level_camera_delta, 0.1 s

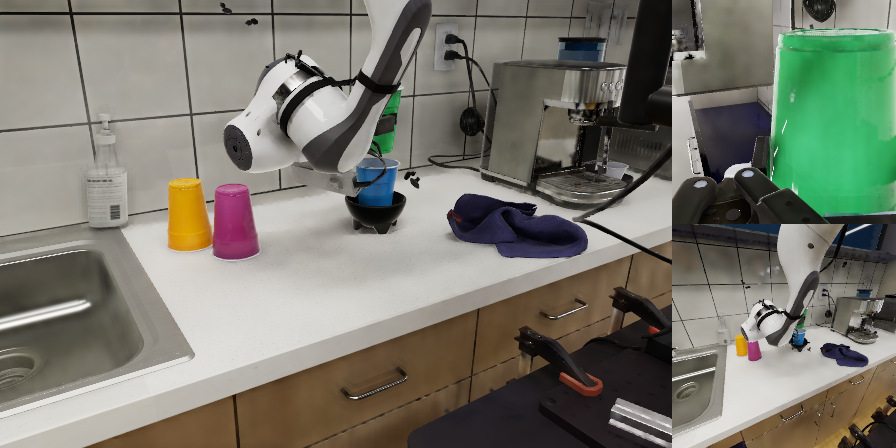R 76 163 1004, 63 0 78, -78 1 63, 73. Camera 385, 0 35 94, 100 0 0

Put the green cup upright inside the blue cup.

R498506500500499501499
